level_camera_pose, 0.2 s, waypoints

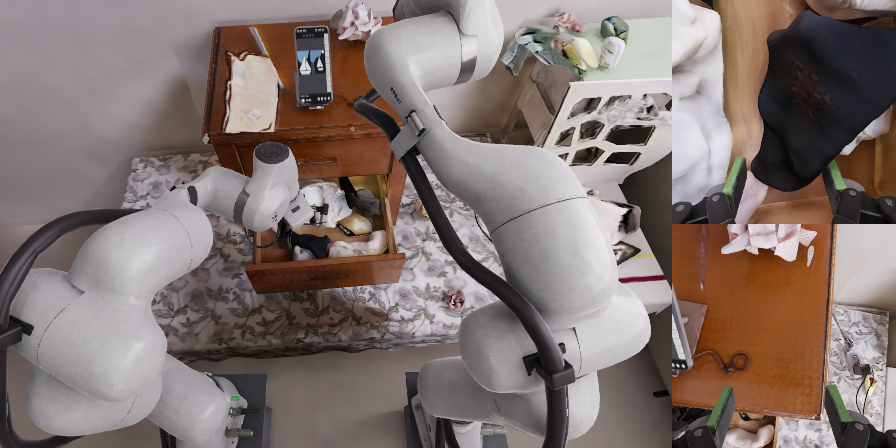R 116 557 686, -10 86 49, 98 -1 21, 80. L -139 974 507, -2 100 -2, -6 -2 -100, 70. Camera 1187, -1 87 48, 100 1 0
R529639421490586549598499521080 L465743377498600498494498400070

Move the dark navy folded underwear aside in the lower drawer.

R536644400489587548598500522080 L465748377499600501494501400066
